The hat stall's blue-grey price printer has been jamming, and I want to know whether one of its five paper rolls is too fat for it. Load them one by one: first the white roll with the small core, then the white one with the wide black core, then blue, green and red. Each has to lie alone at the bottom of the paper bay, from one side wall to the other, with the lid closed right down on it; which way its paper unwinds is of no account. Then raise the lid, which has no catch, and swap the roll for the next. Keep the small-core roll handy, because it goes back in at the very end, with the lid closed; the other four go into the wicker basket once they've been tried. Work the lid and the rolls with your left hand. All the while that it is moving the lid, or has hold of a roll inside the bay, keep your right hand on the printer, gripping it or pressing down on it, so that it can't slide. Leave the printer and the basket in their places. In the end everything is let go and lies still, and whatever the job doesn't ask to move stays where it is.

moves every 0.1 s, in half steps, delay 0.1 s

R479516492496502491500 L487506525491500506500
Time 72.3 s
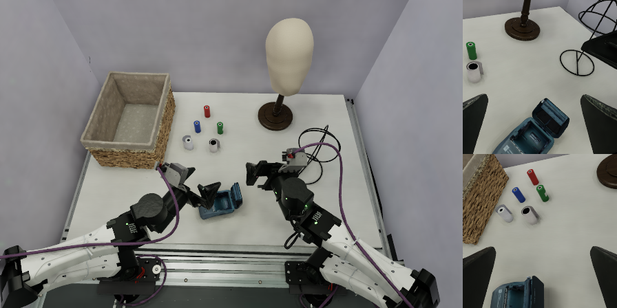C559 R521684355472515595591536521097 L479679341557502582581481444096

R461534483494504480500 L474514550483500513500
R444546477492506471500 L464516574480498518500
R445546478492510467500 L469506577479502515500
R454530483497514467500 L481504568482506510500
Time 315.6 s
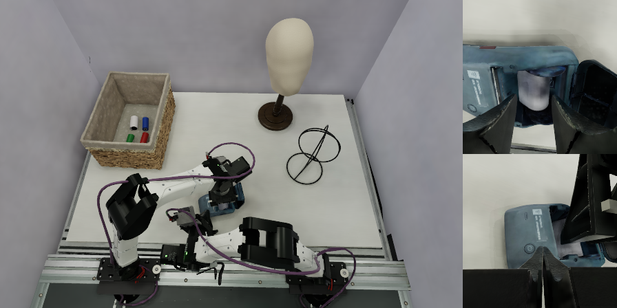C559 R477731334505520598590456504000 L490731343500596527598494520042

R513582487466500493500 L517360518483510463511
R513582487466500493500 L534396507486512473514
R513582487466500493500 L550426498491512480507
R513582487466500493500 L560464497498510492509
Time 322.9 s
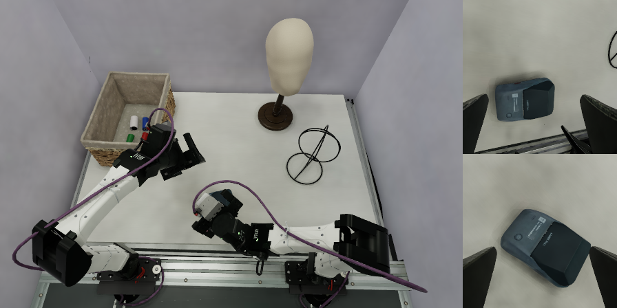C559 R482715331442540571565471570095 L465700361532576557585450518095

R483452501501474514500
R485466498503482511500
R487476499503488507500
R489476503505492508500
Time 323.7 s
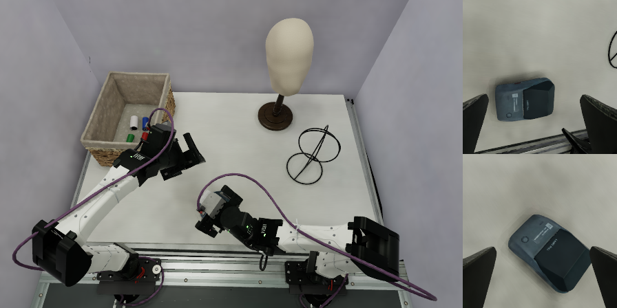C559 R481712331434540563558474577095 L465700361532576557585450518095

R492478505504500509500
R493486503503500507500
R497494501
hold
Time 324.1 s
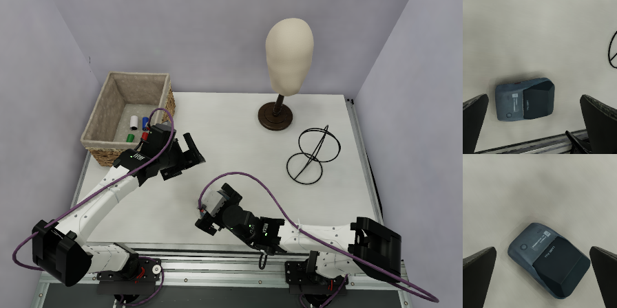C559 R480709332432536564559475577095 L465700361532576557585450518095

hold
hold
hold
hold
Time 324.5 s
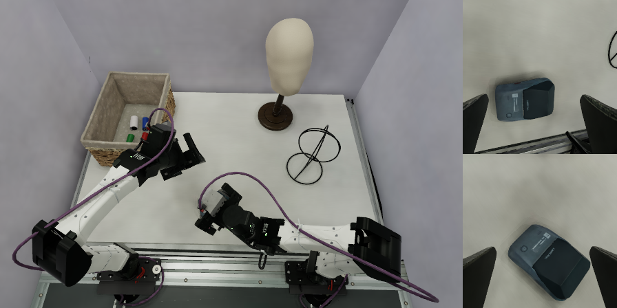C559 R479709332432536564559475577095 L465700361532576557585450518095

hold
hold
hold
hold
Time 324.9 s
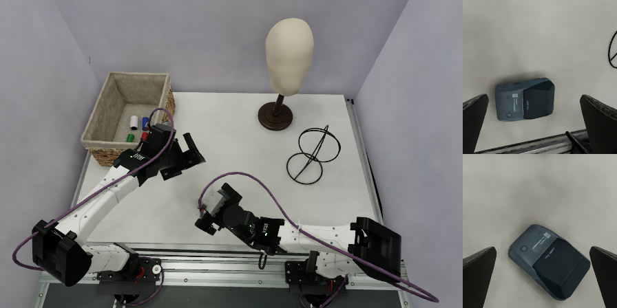C559 R479709332432536564559475577095 L465700361532576557585450518095

hold
hold
hold
hold
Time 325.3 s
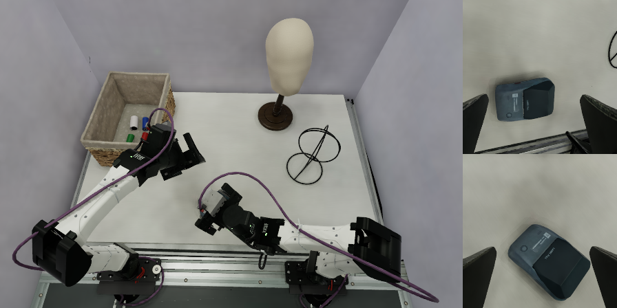C559 R479709332432536564559475577095 L465700361532576557585450518095

hold
hold
hold
hold
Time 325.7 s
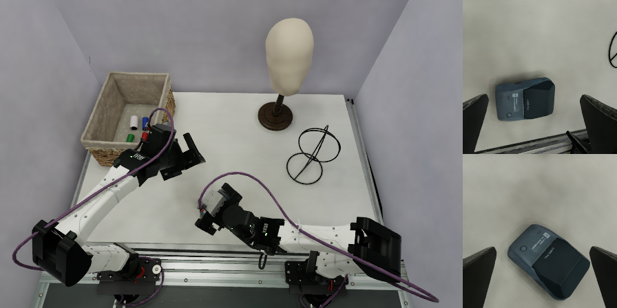C559 R480709332432536564559475577095 L465700361532576557585451518095

done
